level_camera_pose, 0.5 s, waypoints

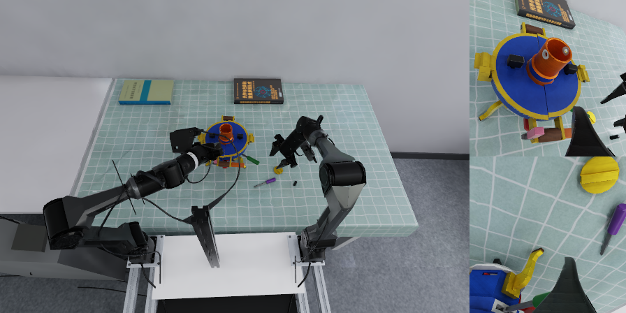R 183 858 510, -36 93 -8, 38 7 -92, 55. L -61 685 458, 43 53 73, 88 -44 -20, 34. Camera 968, 1 85 52, 100 -2 0
R546715377464593492538507408055 L485671364543553573588456480034

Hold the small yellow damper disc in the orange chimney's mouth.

R552722380477596487552501415055
